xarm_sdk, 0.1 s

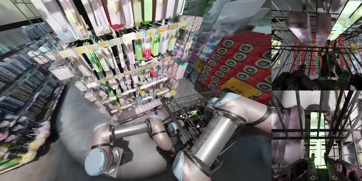R 664 -504 523, 4 20 -98, 84 52 14, 31. L 537 -441 621, 53 -84 -8, 84 54 0, 88. Camera 106 19 1564, 59 25 -77, 24 -96 -13
right.set_servo_cartesian([663.9, -504.0, 523.4, 171.9, -8.6, 122.7])
right.set_gripper_position(306)
left.set_servo_cartesian([537.0, -440.7, 621.1, -177.2, 85.2, 125.2])
left.set_gripper_position(850)

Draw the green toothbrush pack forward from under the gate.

right.set_servo_cartesian([664.3, -502.9, 519.2, 171.9, -8.6, 122.7])
right.set_gripper_position(309)
left.set_servo_cartesian([537.1, -440.9, 621.1, -177.0, 85.2, 125.5])
